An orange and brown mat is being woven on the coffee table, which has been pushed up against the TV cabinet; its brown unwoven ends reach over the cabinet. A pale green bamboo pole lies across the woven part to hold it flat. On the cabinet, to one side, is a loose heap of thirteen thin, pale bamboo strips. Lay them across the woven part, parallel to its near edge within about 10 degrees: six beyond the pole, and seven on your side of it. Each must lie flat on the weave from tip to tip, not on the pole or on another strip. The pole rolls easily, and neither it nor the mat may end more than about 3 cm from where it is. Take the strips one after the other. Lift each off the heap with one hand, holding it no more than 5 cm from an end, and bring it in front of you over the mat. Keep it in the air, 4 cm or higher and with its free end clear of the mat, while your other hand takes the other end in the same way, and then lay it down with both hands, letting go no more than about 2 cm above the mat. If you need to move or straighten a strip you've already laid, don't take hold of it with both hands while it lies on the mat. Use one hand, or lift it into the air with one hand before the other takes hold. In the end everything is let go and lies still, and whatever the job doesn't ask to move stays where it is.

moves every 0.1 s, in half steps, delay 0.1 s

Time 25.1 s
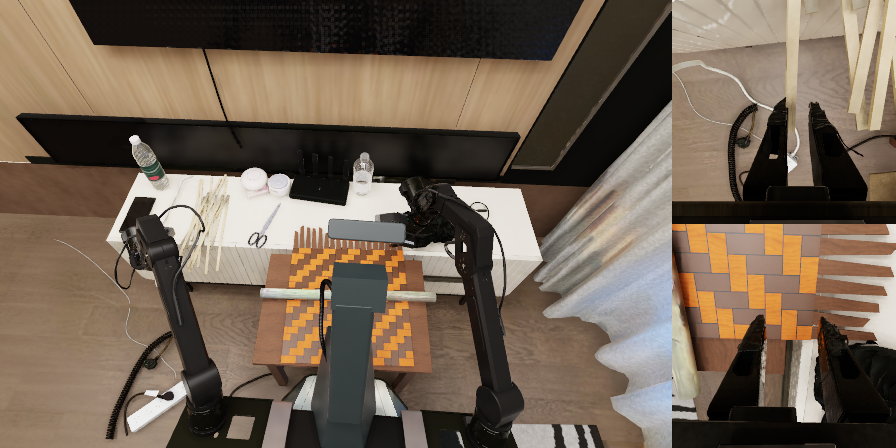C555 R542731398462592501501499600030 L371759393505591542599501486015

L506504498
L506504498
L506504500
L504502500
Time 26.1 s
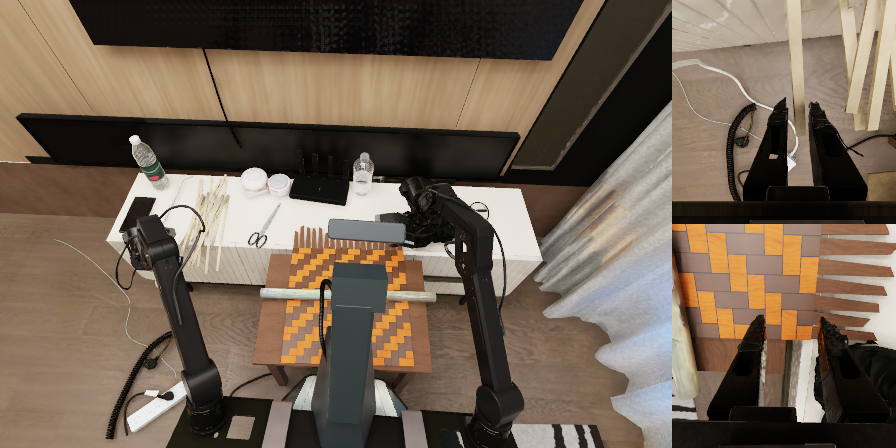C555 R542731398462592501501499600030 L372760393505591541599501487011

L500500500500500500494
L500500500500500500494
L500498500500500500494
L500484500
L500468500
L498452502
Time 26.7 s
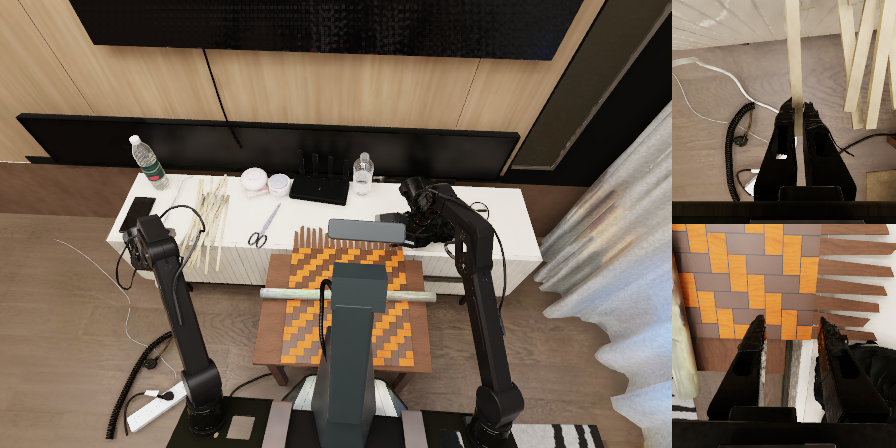C555 R542731398462592501501499600030 L372759392505591540599500487007

L497442508
L492458507
L494480504
L498494500
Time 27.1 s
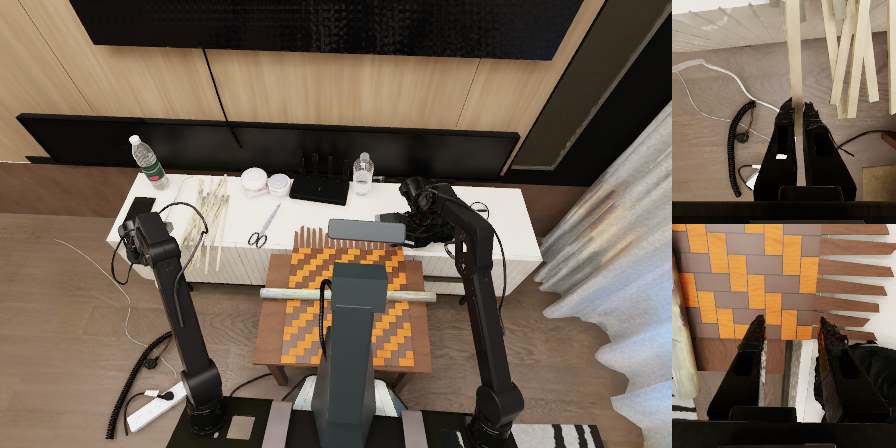C555 R542731398462592501501499600030 L373752393505591541599500487007

L498496498
L498496500
L496496500
hold
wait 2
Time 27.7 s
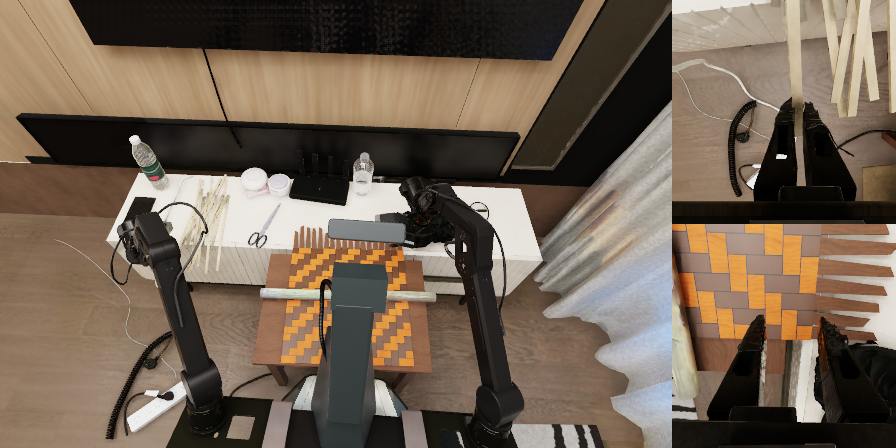C555 R542731398462592501501499600030 L372752393505591541599500487007

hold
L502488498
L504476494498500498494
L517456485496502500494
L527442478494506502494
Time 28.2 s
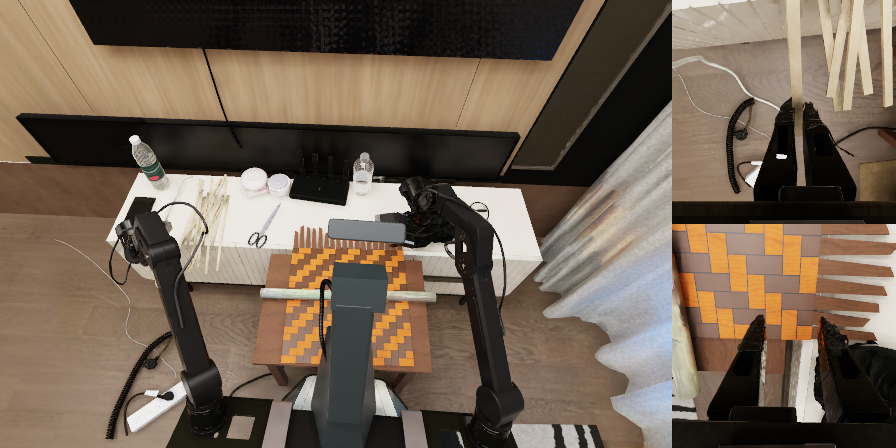C555 R542731398462592501501499600030 L373750392506592540599499487007

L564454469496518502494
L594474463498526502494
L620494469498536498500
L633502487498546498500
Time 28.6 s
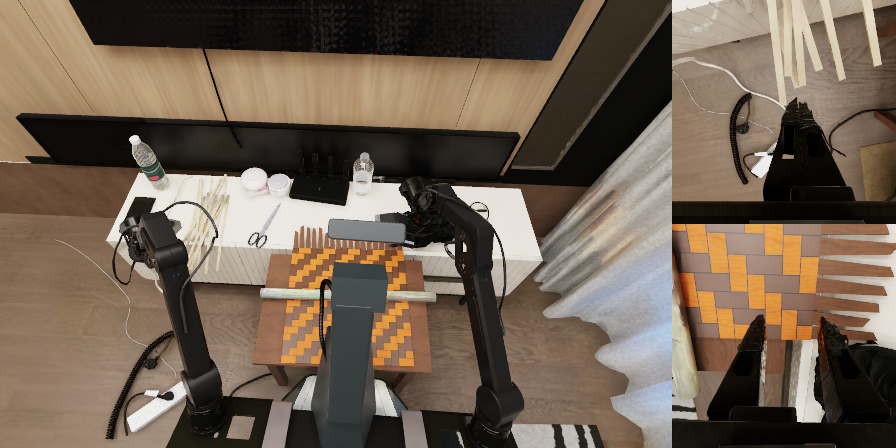C555 R542731398462592501501499600030 L385741386509592537596501473000

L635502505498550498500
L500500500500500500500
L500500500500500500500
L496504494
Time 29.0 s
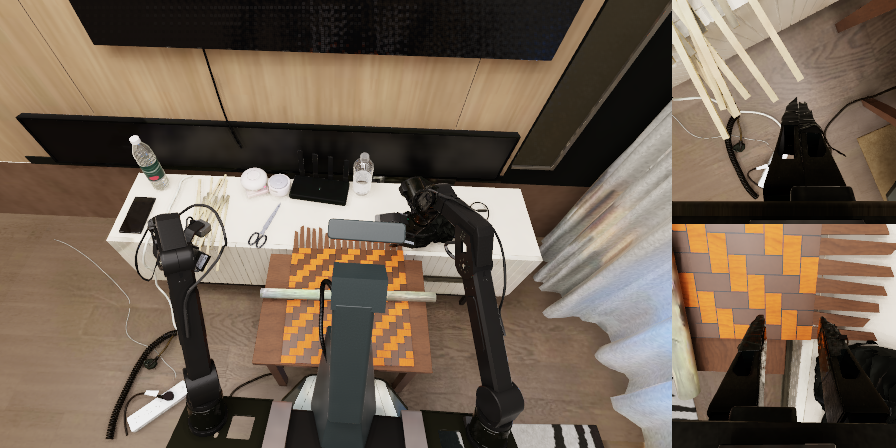C555 R542731398462592501501499600030 L399741386516592534590501456000

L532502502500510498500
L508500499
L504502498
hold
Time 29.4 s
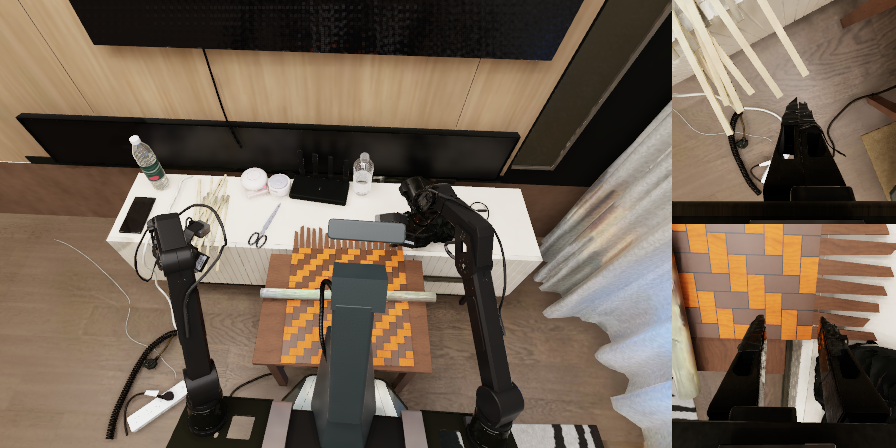C555 R542731398462592501501499600030 L401742386517593534589501454000

hold
L498482500502498498540
L494464502504498496540
L479446514519490489540
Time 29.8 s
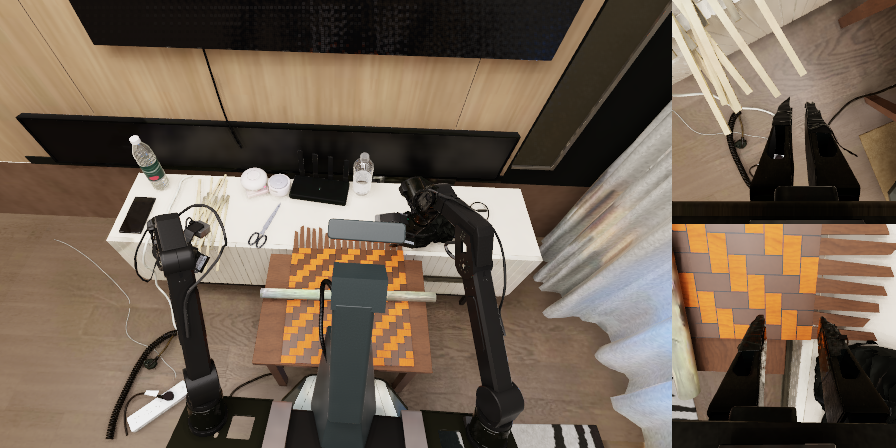C555 R542731398462592501501499600030 L401741386517593534589500454010

L462436525537482485540
L446448526545476487537
L445466522545476487522
L449482518543478487507
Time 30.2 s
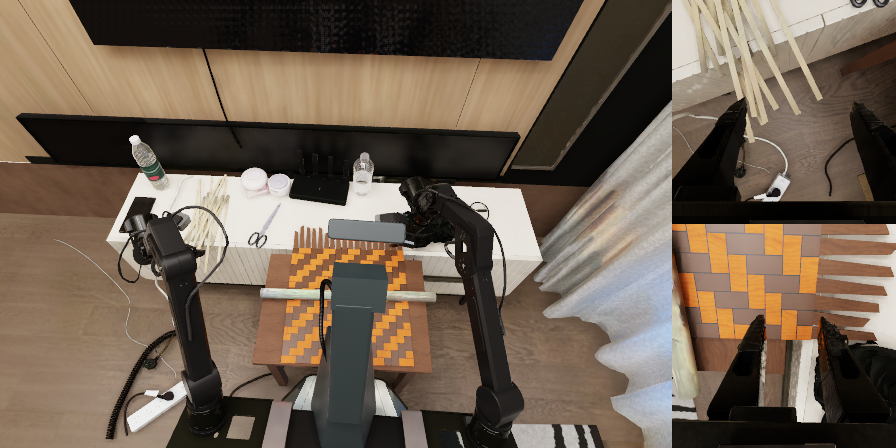C555 R542731398462592501501499600030 L396730391522581555593500463073

L453492513541480489500
L462500507533484492500
L470504506528486494500
L478504504518490497500
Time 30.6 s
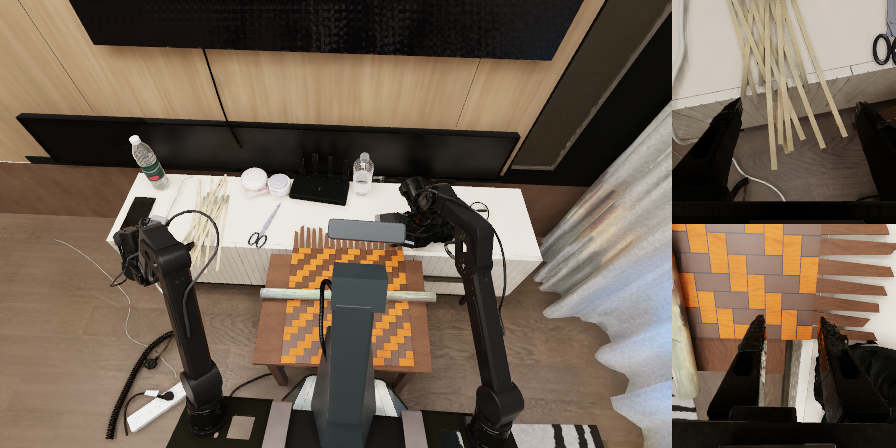C555 R542731398462592501501499600030 L386725395518557580597501477079

L486506501512494497500
L490504499506496498500
L494506498
L496506498
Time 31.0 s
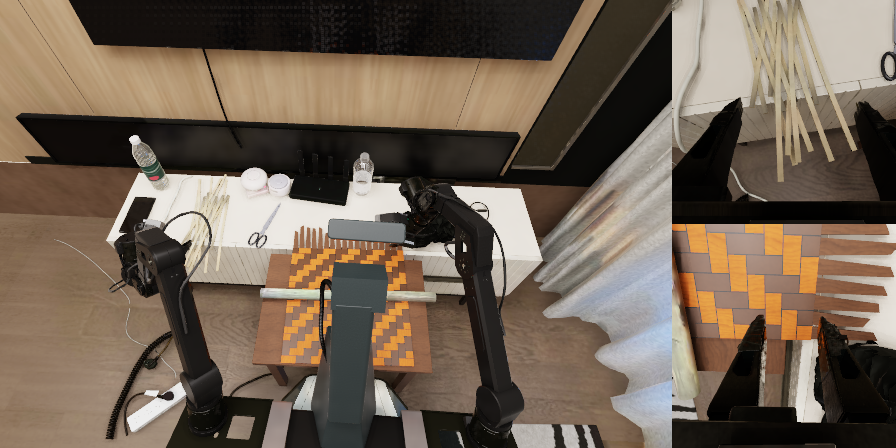C555 R542731398462592501501499600030 L384725396516551585598501481079

L498504498
L498504498
L498504498
hold
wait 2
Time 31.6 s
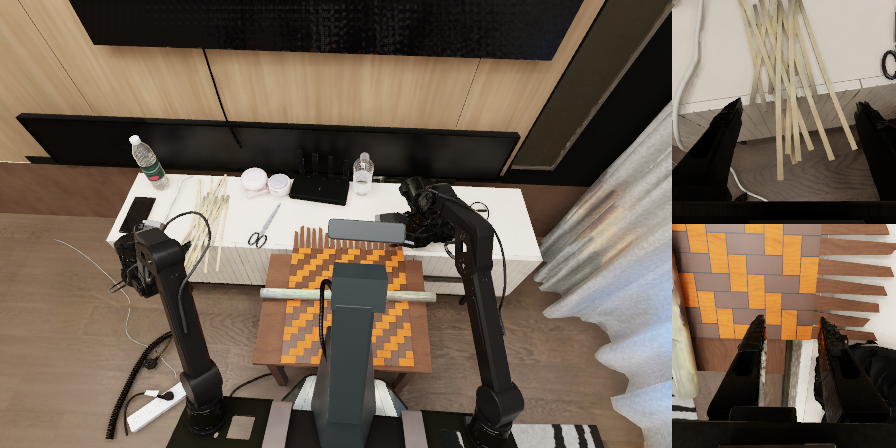C555 R542731398462592501501499600030 L384726396516551585598501481079

hold
L498508496492500503460
L496514494484500503460
L493526490472498504460
L491530491465500509469
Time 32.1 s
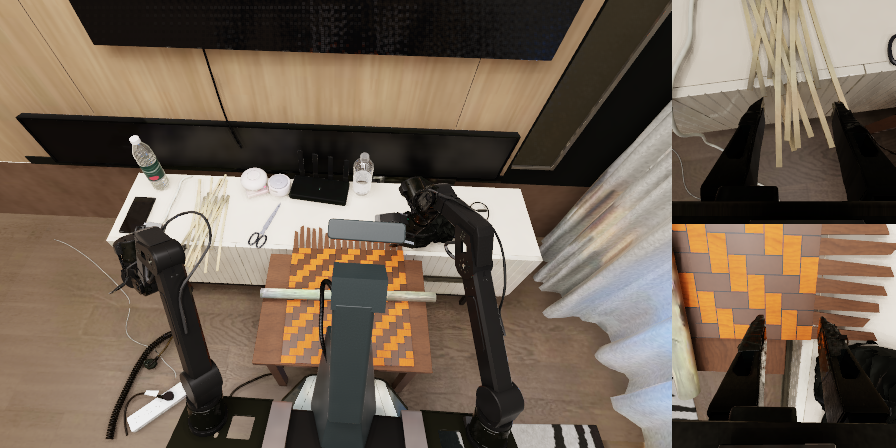C555 R542731398462592501501499600030 L383730394514559580598500483041

L491544487454500507482
L491552487448498506493
L493554488452500505500
L493560488456500505500
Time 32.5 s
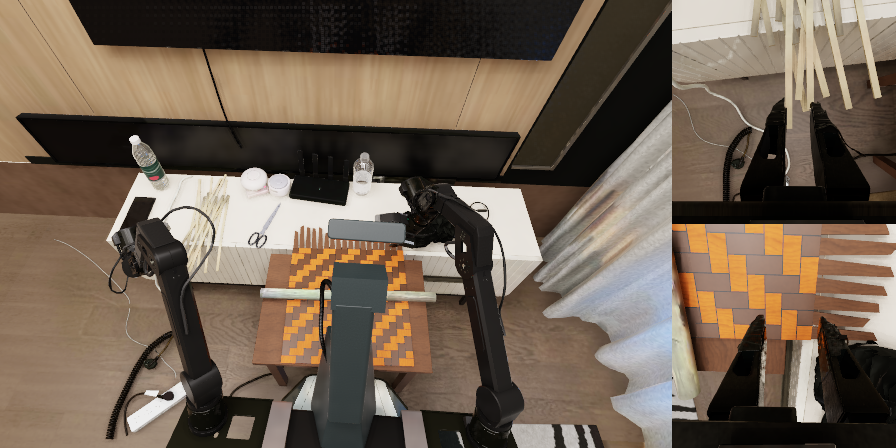C555 R542731398462592501501499600030 L379738390508579560599501485017

L495566492468500502500
L502568500480502499500
L504564502492502499500
L506556504
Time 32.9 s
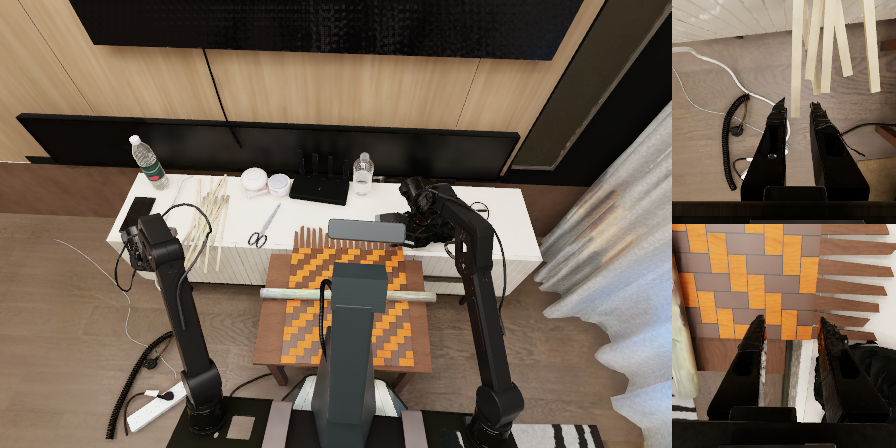C555 R542731398462592501501499600030 L378752387505592540599500486017

L504538504
L506530500
L506514502
L506506502
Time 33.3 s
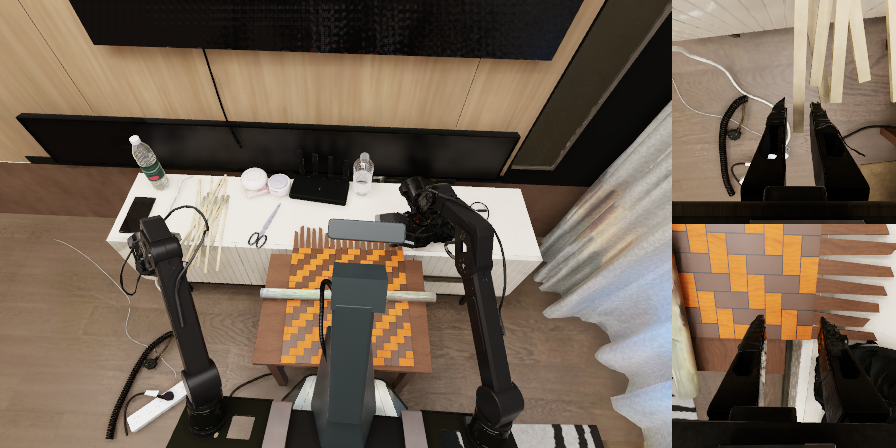C555 R542731398462592501501499600030 L377759387505592540599500486017

L506500504
L504500504
L504500502
L504500502
L504500502
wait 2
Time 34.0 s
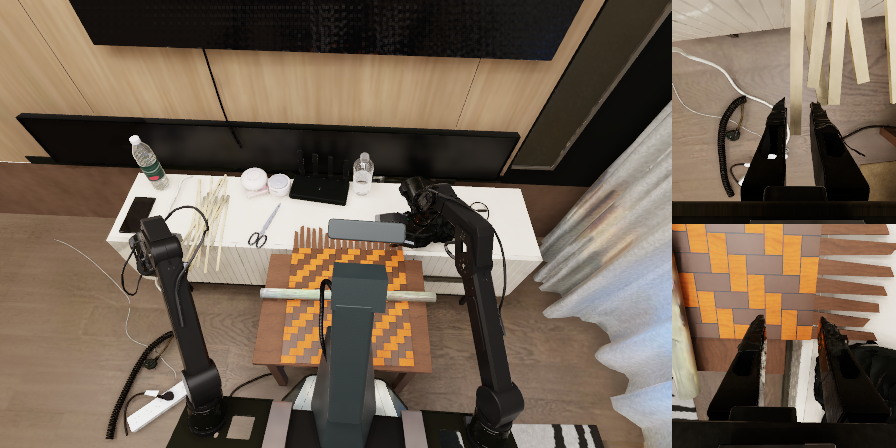C555 R542731398462592501501499600030 L378760388506592539599500485017

hold
hold
L500500500500500500484
L500500500500500500484
L500500502500502500494
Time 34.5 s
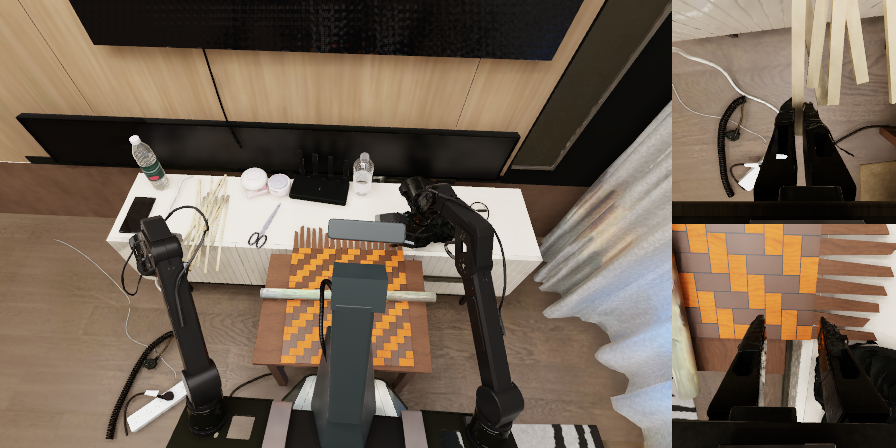C555 R542731398462592501501499600030 L378760388506592539599500485007

L500500502500500500494
L500500500500500500494
L500488500
L500474500
L500448500
L500424504500500502494
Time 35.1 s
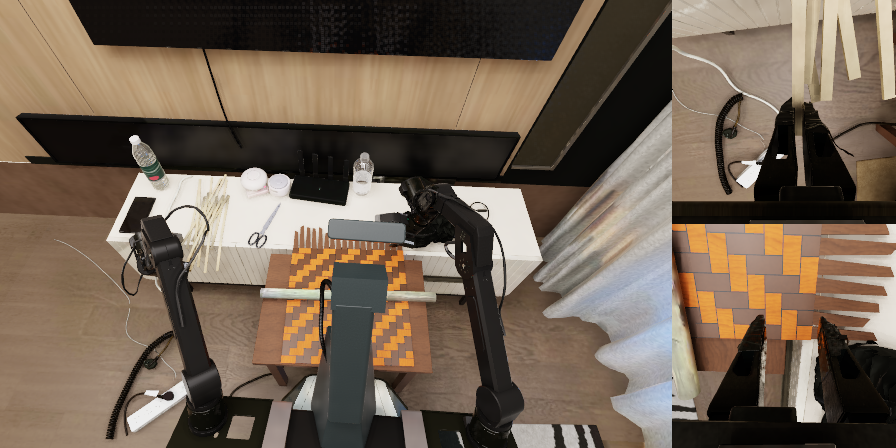C555 R542731398462592501501499600030 L380758387507592538599498485007

L524412498500506504494
L553412490500512504494
L595444489500526502494
L626478489500536500494
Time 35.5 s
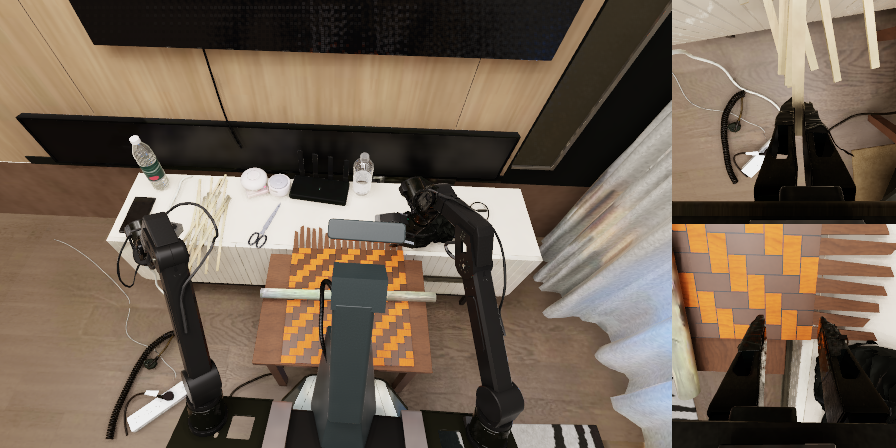C555 R542731398462592501501499600030 L386743386507592537598501479007

L636500496498546498494
L631502503498550498494
L626498517500552498494
L624496523502554500494
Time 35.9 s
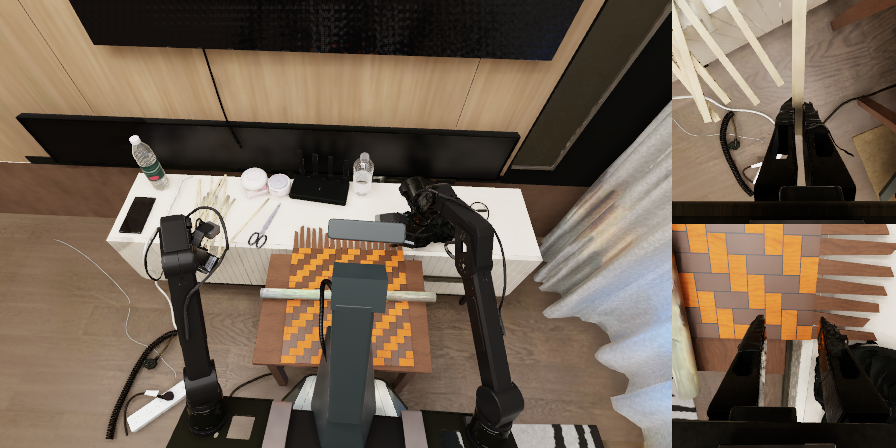C555 R542731398462592501501499600030 L411742386519593532587500450007

L620496526502554500494
L620494526502554498494
L620494528502554498494
L620500528500554498494
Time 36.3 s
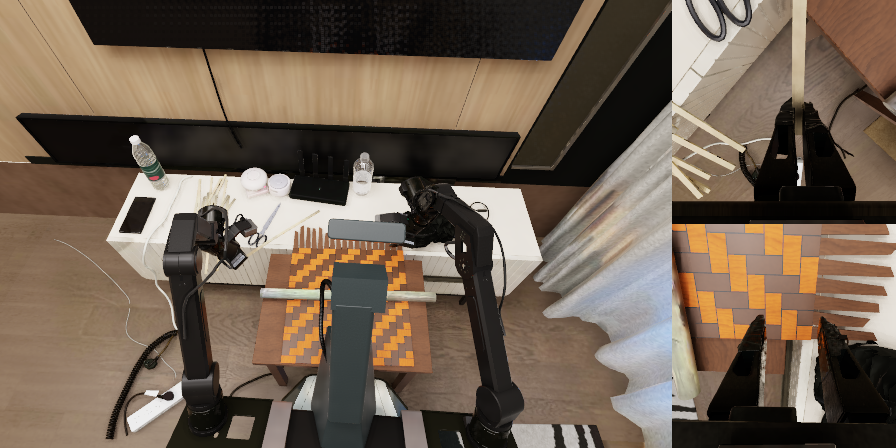C555 R542731398462592501501499600030 L434742390529593524563500422007

L620500530500554498494
L623500531500552498494
L620498530500548500494
L618498530502546500494
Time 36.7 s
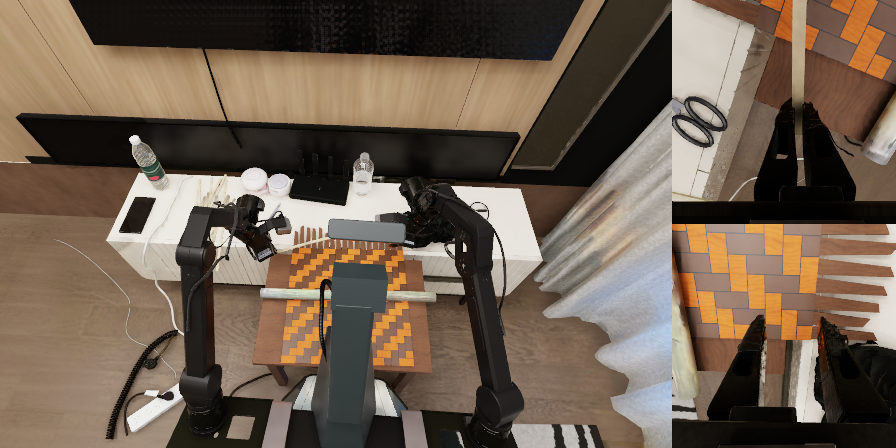C555 R542731398462592501501499600030 L457742394535593511531500405007

L600498525502538498494
L586500522500532498494
L559500518500522500494
L545500515502516500494
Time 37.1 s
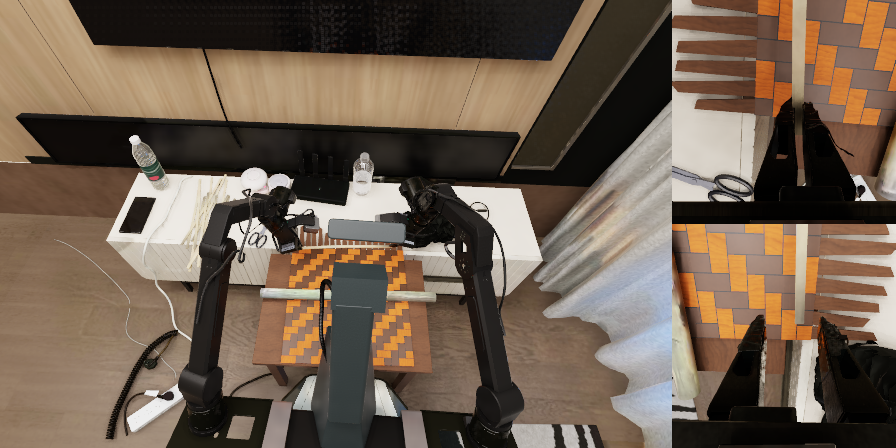C555 R542731398462592501501499600030 L475742398537593502506500400007

L521500509502508500494
L508500503
hold
hold
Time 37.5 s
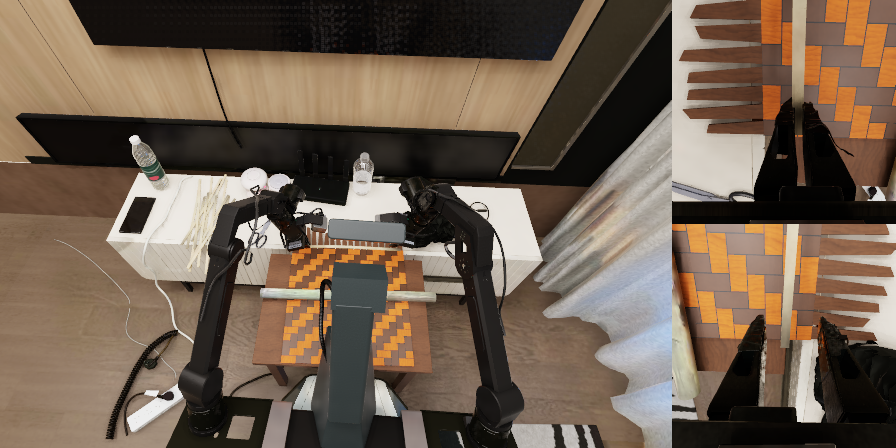C555 R542731398462592501501499600030 L479742399538593501501500400007

R506516498498502500491
R512530497498504500491
R516548495498506500495
R520558495500508498500
R516544495
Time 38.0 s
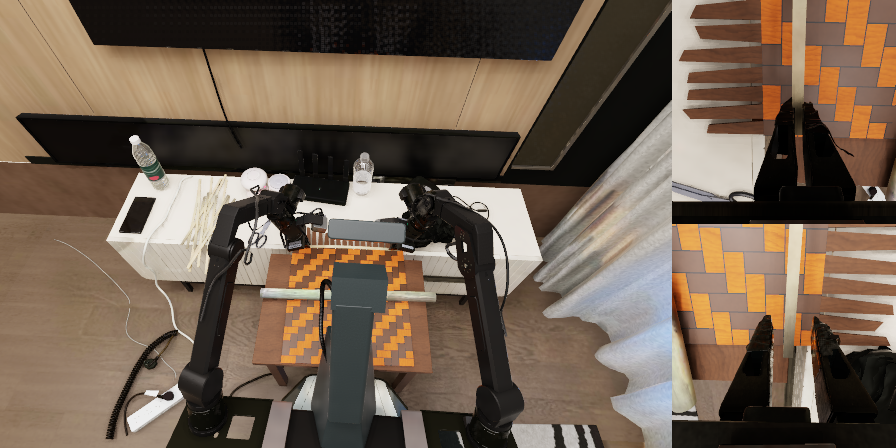C555 R542737398462592500502500600022 L479742399538593501501500400007

R512530495
R506512500
R504504500
hold
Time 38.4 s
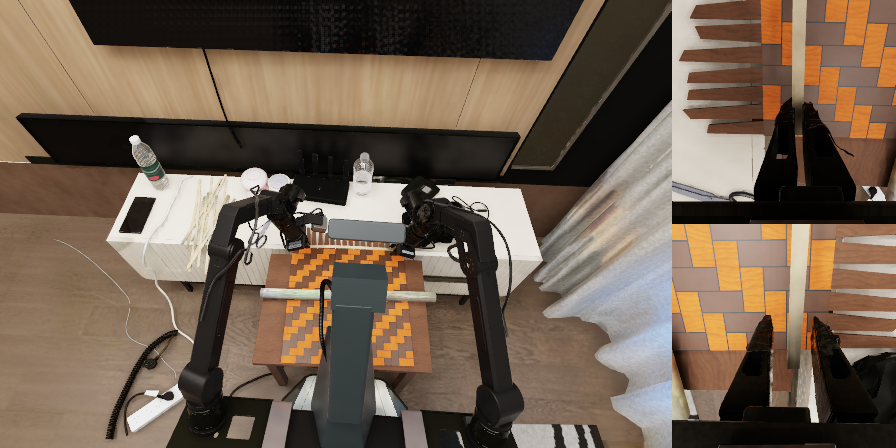C555 R544743397462593501504500600022 L479742399538593501501500400007

hold
hold
hold
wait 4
R500500500500500500478
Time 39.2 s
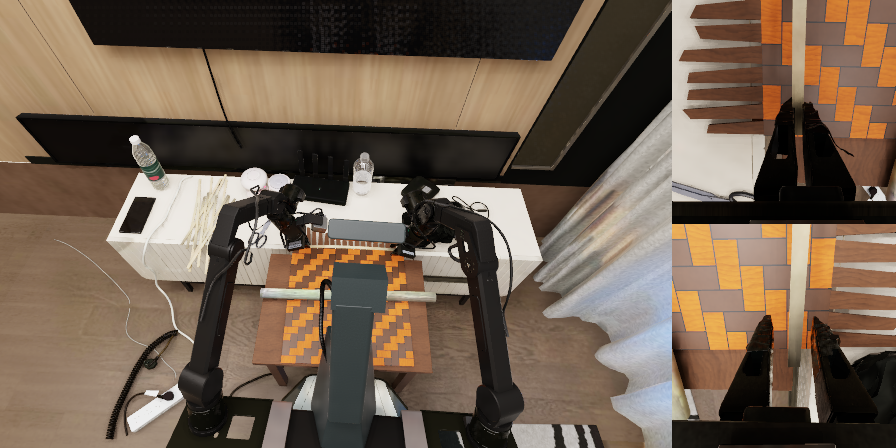C555 R545743397462593501504500600022 L479742399538593501501500400007

R500500500500500500478
R500500500498500500491
R500500500498500500494
R500500502500500500494
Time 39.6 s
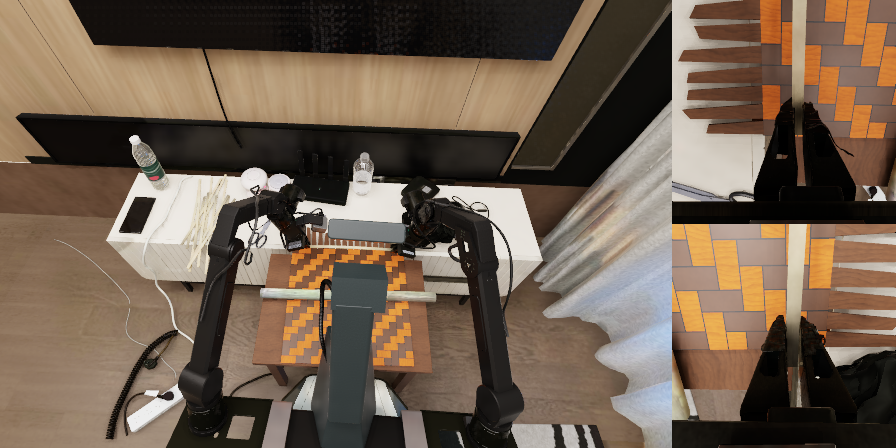C555 R545743397462593502505500600007 L479742399538593501501500400007

R500502500500500500494
R498512506 L499510508
R499522514 L499520514
R495544520 L497542518
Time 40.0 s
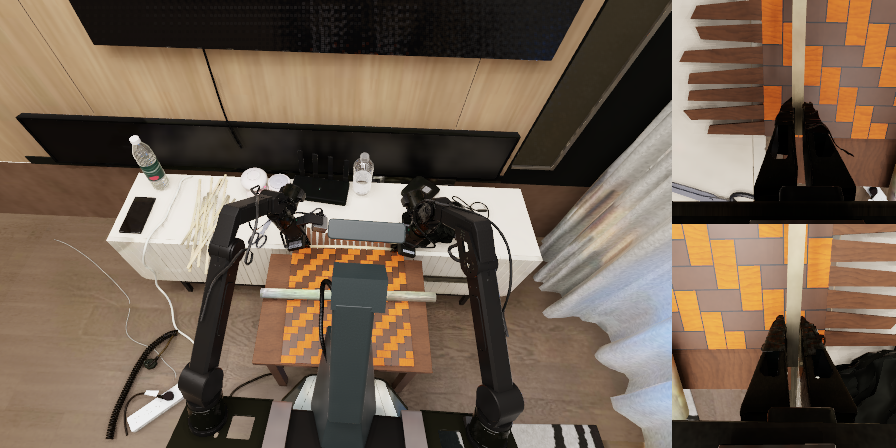C555 R545744398462593502505500600007 L479742400537593501501500400007

R493560521 L495558518
R493562515498498500494 L497558510
R492558507 L496552504
R494540502 L498534502
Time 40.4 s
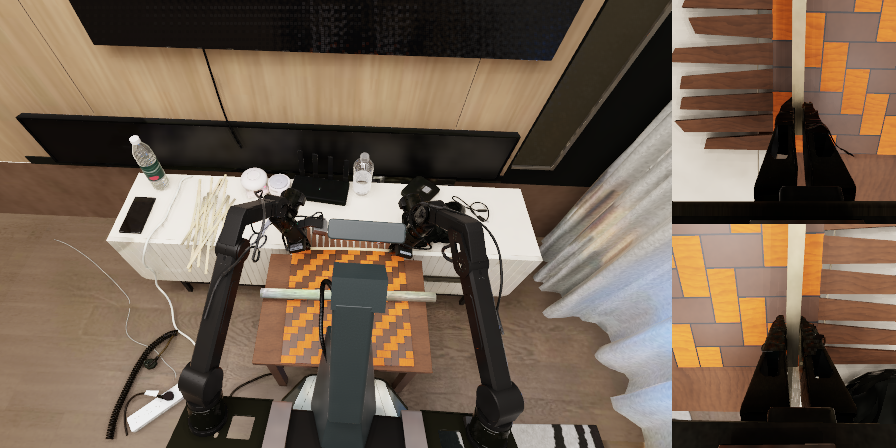C555 R544751401463593501505501600007 L479751403537593501501500400007

R494528498 L498524500
R496514498 L500512498
R496508498 L500504498
R496504498
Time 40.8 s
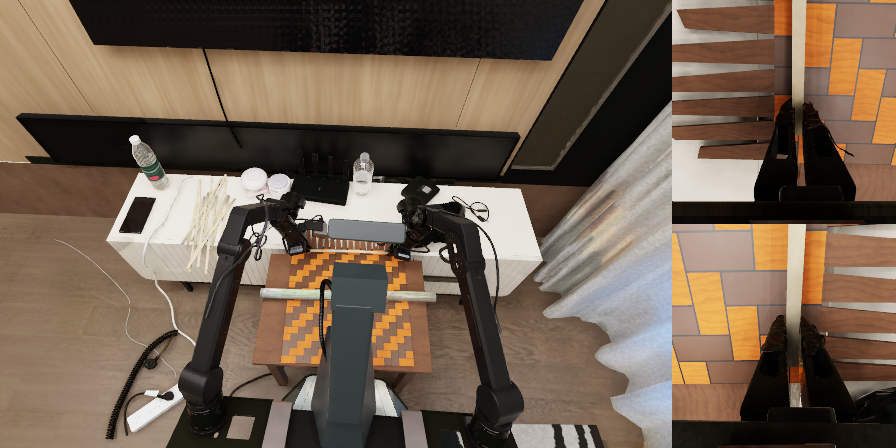C555 R544757402463593501505501600007 L479756403537593501501501400007

R496502498
R496500498
R496500498
R496500498
hold
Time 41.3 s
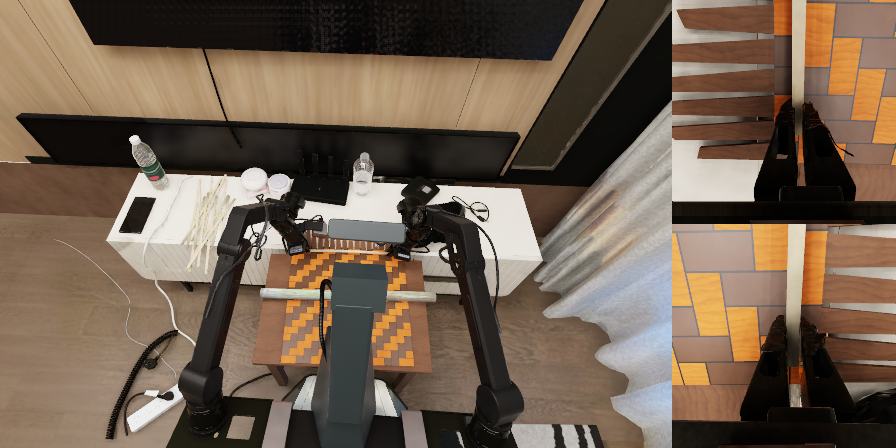C555 R544757402463593501505501600007 L479756403537593501501501400007

R498498500500498500514 L500496498500500498540
R500496500500500500508 L500490498500500498540
R500476500 L498474500500498500540
R500456500 L498454504500498502540
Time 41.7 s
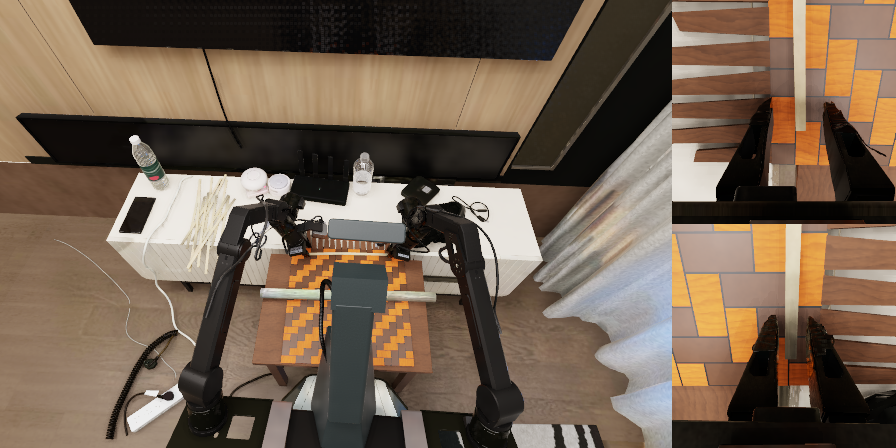C555 R544757401462593501504501600015 L479756402538592500500500400042

R500416502 L492418505502494500531
R499382508 L487388509504490496517
R496384494506498502500 L446402506505474488500
R495400480508496501500 L410432506507456481500
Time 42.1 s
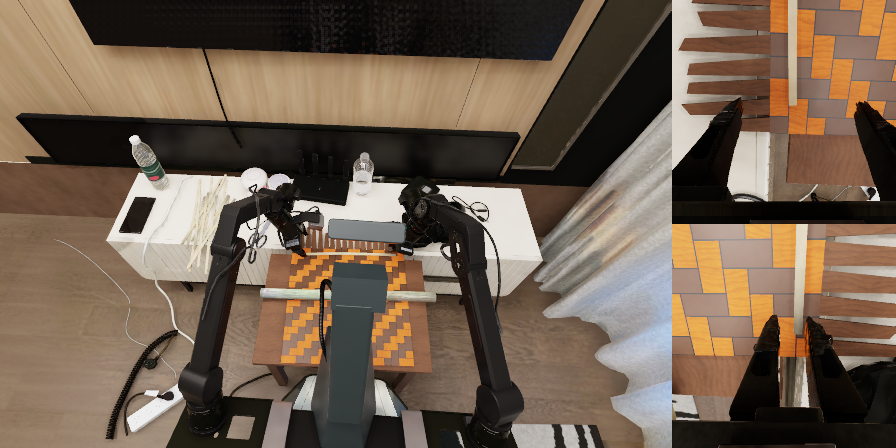C555 R544747400463593498504504600014 L477744402538592499502498400079

R496436466 L373468495505446484500
R496460466502496500500 L373480487505448482500
R499478480 L377484487505448482500
R499486492 L377482491509446483500
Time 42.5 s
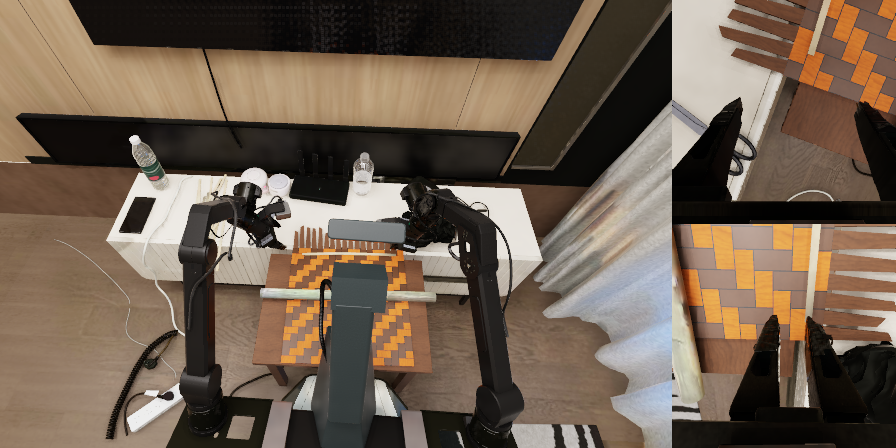C555 R543734396462592500501501600014 L459734403550585517532500405079

R502492500 L379484491511446485500
R502494500 L379486489513448485500
R502494500 L377486491515448485500
R500496500 L377488491515446487500
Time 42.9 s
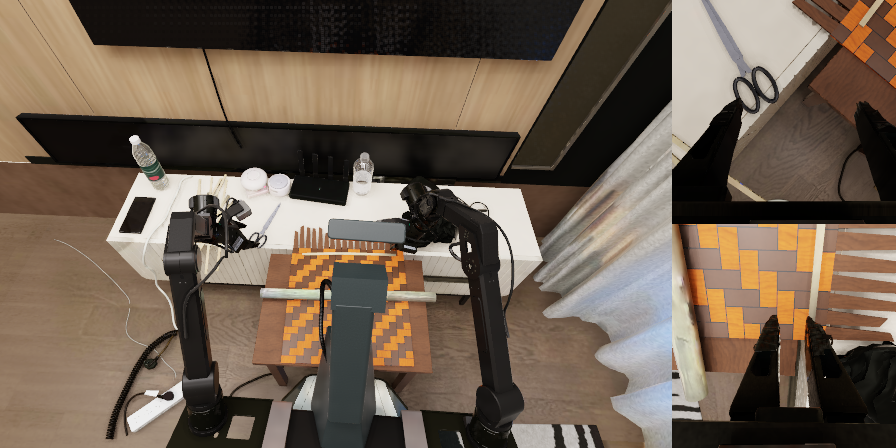C555 R543733395462592499501501600014 L434730402551574545566500425079

L377490489517446489500
L379488489519448491500
L385490488520450493500
L389494490518452495500
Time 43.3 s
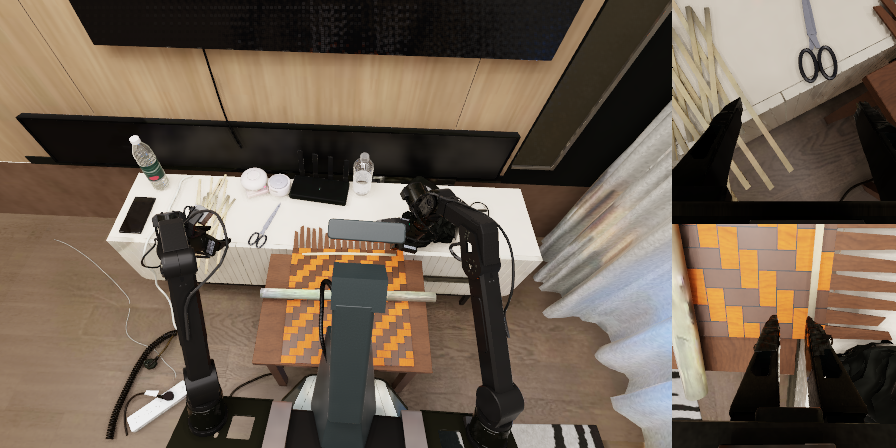C555 R543733395462592500501501600014 L411727402536562570589500453079

L407500489514460495500
L419500490512466497500
L441500494510474497500
L456500495508480499500
